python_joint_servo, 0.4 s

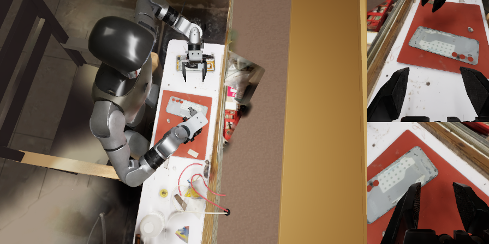R joints -39 -38 41 -25 67 61 -14, 230 9 54, 29 60 -74, 82 -56 -13, 38. L joints 25 67 2 -10 -33 -12 -57, 164 171 73, 29 -79 -54, -94 -35 1, 62. Camera 268 -267 1024, -9 26 -96, 94 33 0
right.servo_j([-0.675, -0.666, 0.716, -0.432, 1.177, 1.067, -0.242])
right.gripper.move(0.038)
left.servo_j([0.430, 1.173, 0.043, -0.167, -0.584, -0.214, -0.993])
left.gripper.move(0.062)

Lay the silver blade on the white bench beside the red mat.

right.servo_j([-0.539, -0.637, 0.585, -0.532, 1.326, 1.092, -0.583])
right.gripper.move(0.037)
left.servo_j([0.434, 1.172, 0.049, -0.164, -0.590, -0.220, -0.998])
left.gripper.move(0.064)
